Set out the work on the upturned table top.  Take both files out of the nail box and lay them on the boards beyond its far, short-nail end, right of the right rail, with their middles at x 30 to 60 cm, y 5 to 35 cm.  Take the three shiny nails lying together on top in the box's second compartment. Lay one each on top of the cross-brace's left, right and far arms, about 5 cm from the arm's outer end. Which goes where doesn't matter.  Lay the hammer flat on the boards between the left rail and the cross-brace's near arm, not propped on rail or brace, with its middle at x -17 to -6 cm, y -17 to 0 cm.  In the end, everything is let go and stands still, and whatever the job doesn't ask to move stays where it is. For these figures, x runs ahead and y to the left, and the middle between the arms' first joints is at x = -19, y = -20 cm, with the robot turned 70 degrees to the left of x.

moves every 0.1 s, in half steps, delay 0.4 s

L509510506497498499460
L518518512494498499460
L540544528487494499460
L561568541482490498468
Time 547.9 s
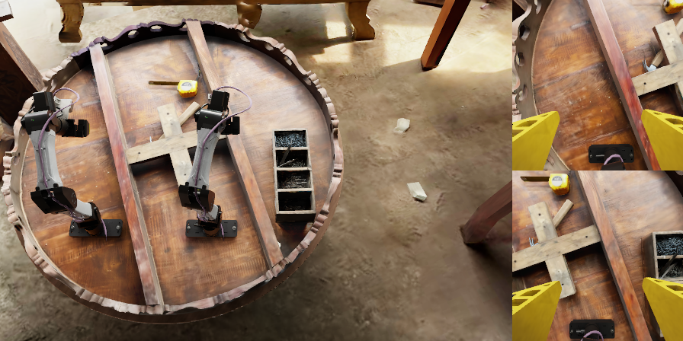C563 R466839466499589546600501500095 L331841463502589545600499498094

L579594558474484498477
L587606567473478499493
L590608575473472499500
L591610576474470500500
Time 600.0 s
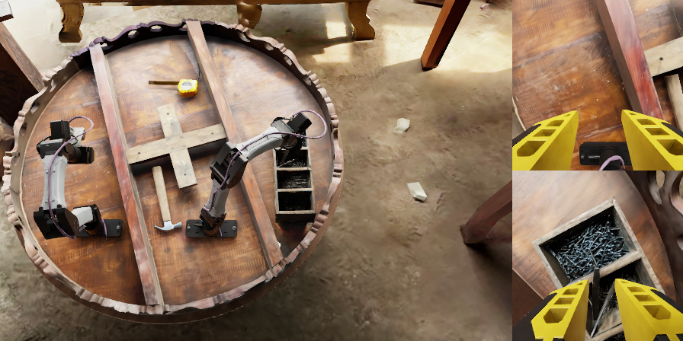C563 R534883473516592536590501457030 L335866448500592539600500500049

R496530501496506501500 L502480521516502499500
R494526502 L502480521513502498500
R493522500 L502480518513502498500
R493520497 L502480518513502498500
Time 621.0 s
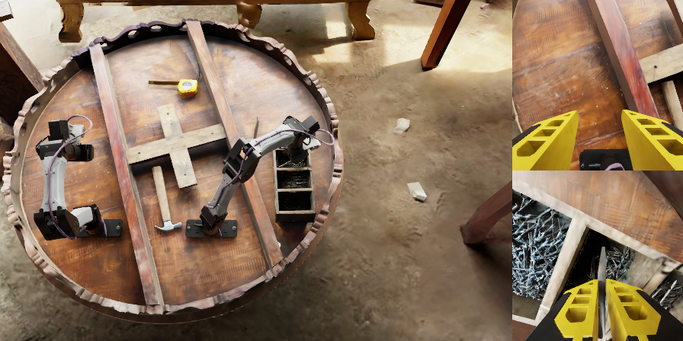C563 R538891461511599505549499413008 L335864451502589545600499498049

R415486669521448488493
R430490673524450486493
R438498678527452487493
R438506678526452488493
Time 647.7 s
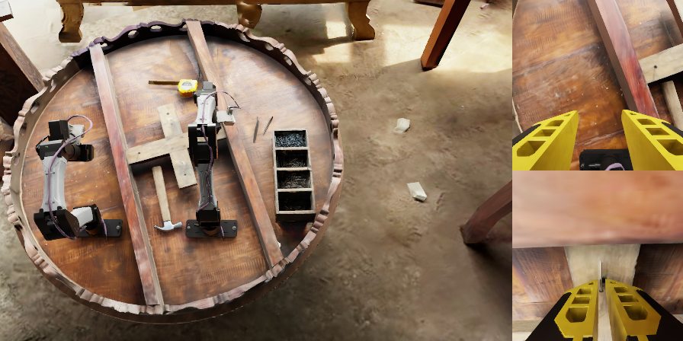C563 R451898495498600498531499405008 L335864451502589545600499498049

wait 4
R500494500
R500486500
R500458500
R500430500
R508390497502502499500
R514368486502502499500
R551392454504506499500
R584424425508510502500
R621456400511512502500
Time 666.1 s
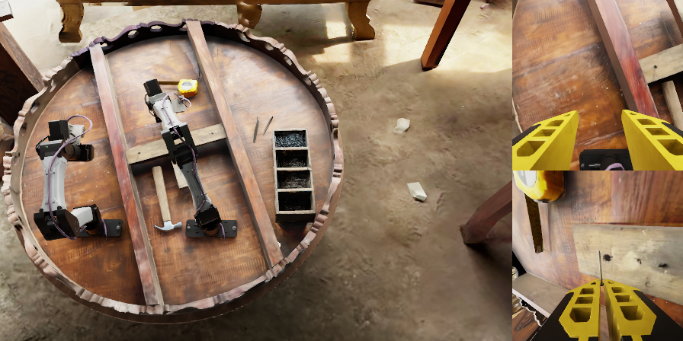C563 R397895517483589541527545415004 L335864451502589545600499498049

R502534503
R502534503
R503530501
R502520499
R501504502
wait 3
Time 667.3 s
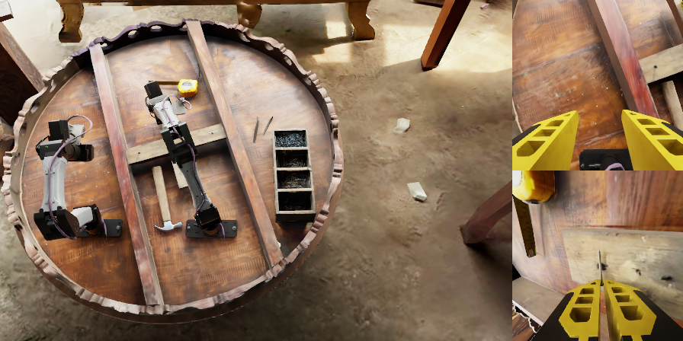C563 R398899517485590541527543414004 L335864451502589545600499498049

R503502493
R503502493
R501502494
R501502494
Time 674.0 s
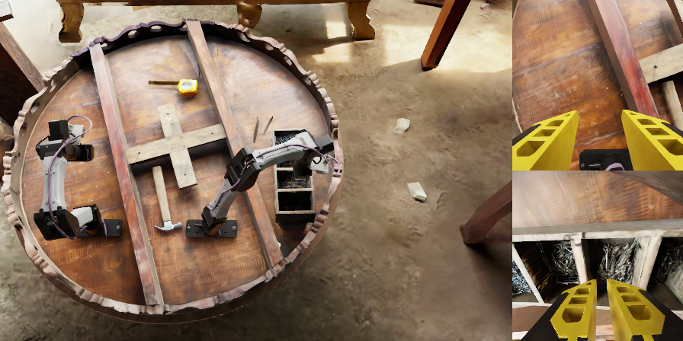C563 R540886441496600509500509400012 L335864451502589545600499498049

R509502496
R508500497
R508502497
R508502497
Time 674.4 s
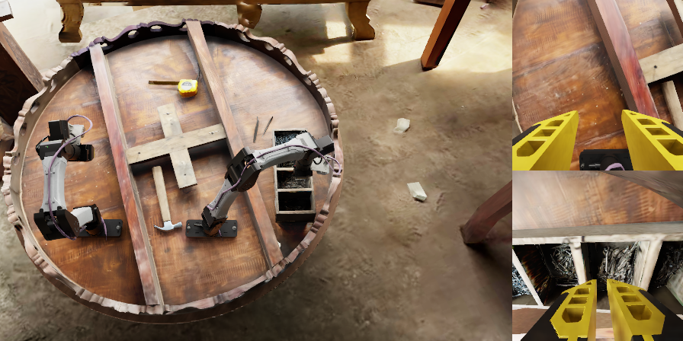C563 R540886441497600509501509400012 L335864451502589545600499498049

R508502497
R508502497
R508502497
R508502497
R506500498
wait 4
R500504500
R500510500
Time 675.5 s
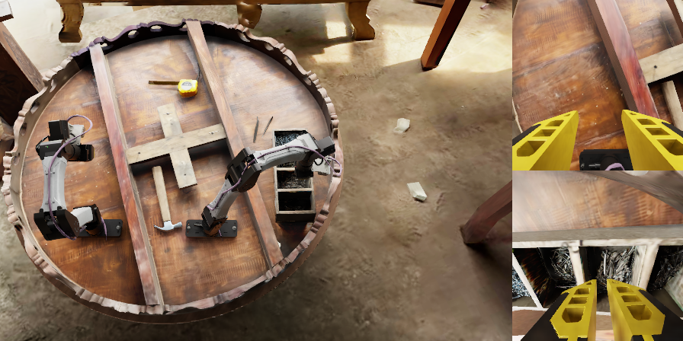C563 R541886440498600509501509400012 L335864451502589545600499498049

R501518497503502501500
R502522496
R503524498504504499500
R506524501506504498500
R505524504505502497500
R506522506
R506522506
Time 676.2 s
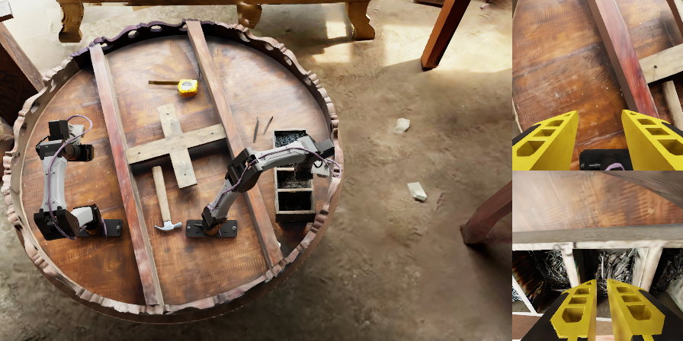C563 R541890439497600509500509400012 L335864451502589545600499498049

R507522507
R504520507
R503520505
R502516503
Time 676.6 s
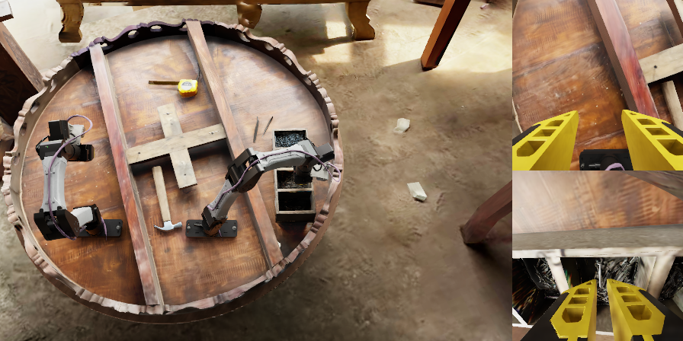C563 R541895438497599510499510400012 L335864451502589545600499498049

R499516503
R499518503
R499518503
R499518503
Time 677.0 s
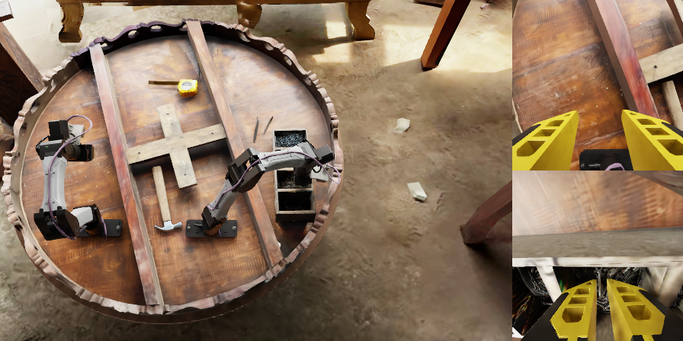C563 R541898439498599510499510401012 L335864451502589545600499498049

R498518504
R499518503
R499518503
R499518503
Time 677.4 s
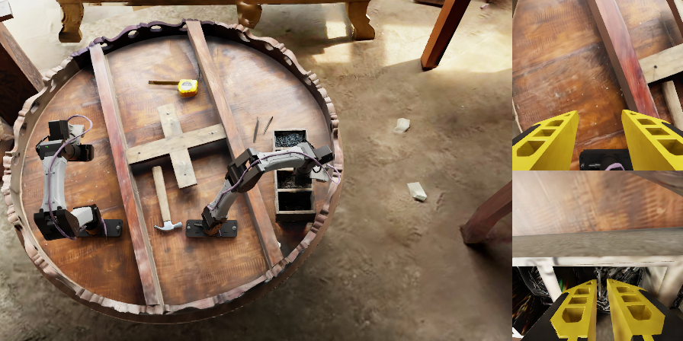C563 R541898439498599510500510401012 L335864451502589545600499498049

R499518503
R499518503
R498518504
R499518503501500502488
R499518503501500502488
R498518504
R496518505
R496518505
R496518505
R496508505
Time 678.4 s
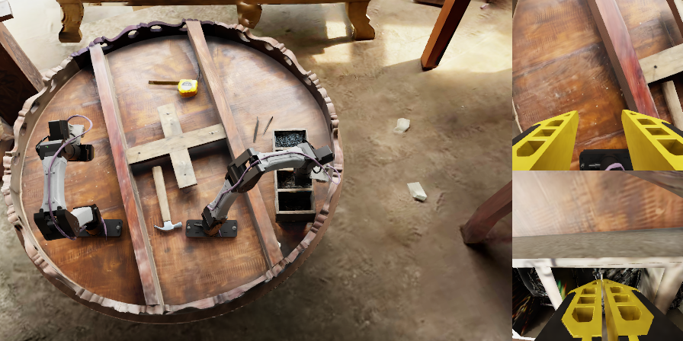C563 R541898438498599510499510401001 L335864451502589545600499498049

R496500505
R496476505
R498450504
R499428506
R499416506
R492424503
R487434499
R484448498
R486460500
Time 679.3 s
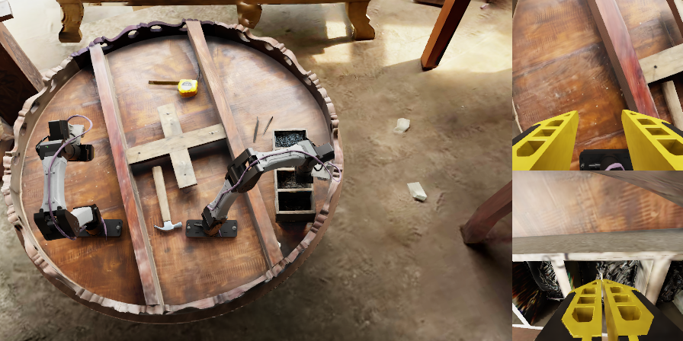C563 R542892439499599511499511401001 L335864451502589545600499498049

R488470501
R491476501
R495478503
R498480504
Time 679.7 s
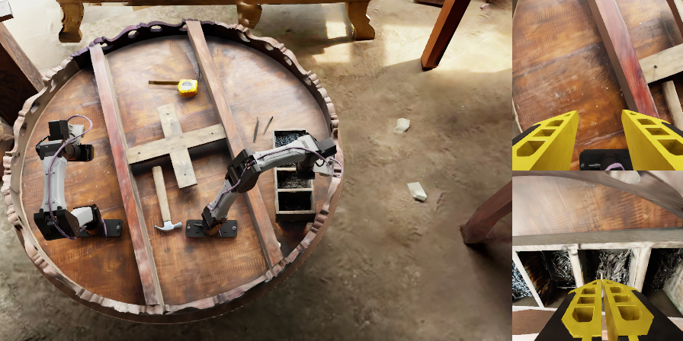C563 R542885439499599511499511401001 L335864451502589545600499498049

R498480504
R498480504
R499480506
R499480506
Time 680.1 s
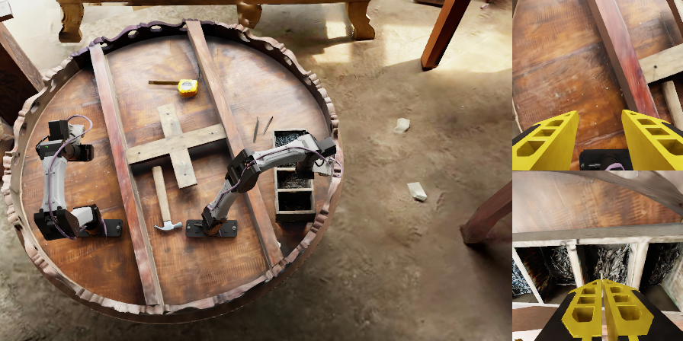C563 R542884438497599510499510400001 L335864451502589545600499498049

R499480506
R499480506
R499478506
R498482504
R497486502
R497490502
R498490501
R498490501
R498490501
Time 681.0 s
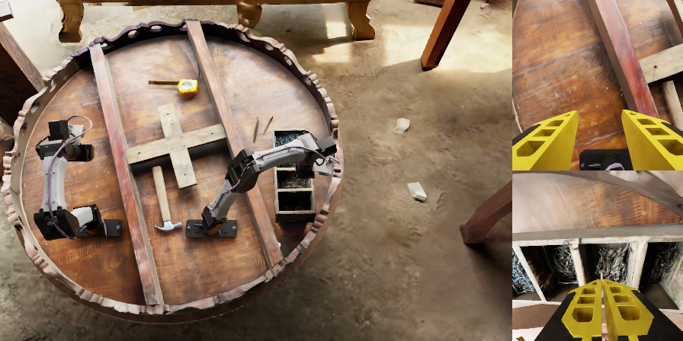C563 R542883439498599510499510401001 L335864451502589545600499498049

R499490503
R498490501
R499490503
R499490503
R499490503
R498490501
R498490501
R498490501
R486490504
R473492506502496499499
R434492513502492499499
R399490521503486498499
R368484532506480494499
R357480537507478493499
R351484539507480493499
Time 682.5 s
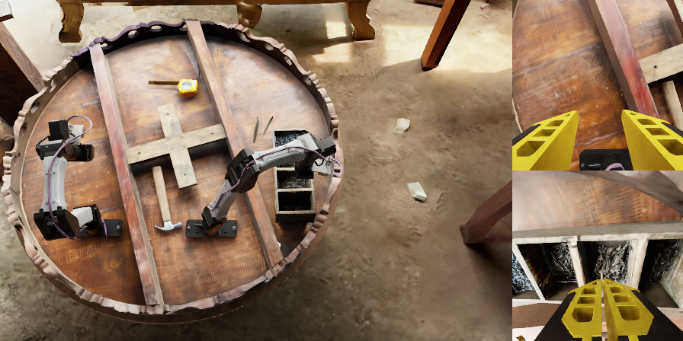C563 R540883438496599510500510400001 L335864451502589545600499498049

R350492537507482496499
R348498536507482496499
R349500533506484498499
R349500533506486498499
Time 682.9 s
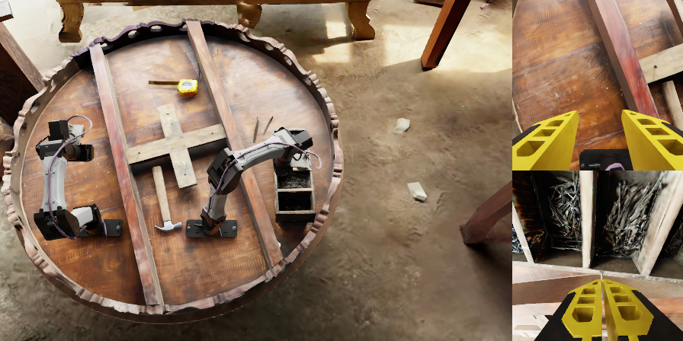C563 R518882443494599509513510401001 L335864451502589545600499498049

R349500533506488498499
R348502531504488499499
R350502530504490499499
R351504529504492499499
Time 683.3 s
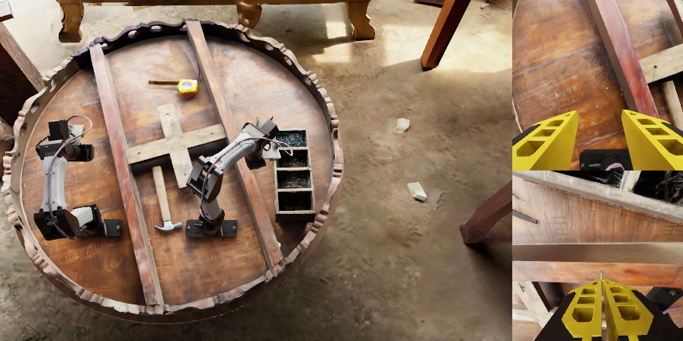C563 R491881449493599510530511405001 L335864451502589545600499498049

R353506528504494499499
R354504530503496498499
R357504530503496498499
R356504540505496497499
